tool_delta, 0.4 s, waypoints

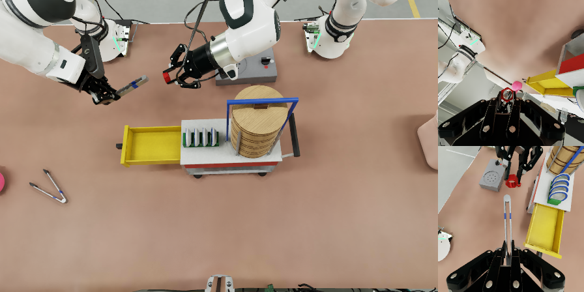R -344 651 419, 34 93 13, 36 0 -93, 16. L -170 630 470, -87 49 -7, 32 47 -82, 32. Camera 933, -2 94 35, 100 2 0

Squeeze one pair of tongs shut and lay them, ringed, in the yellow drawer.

R500500500501500500484 L481480512503494498468
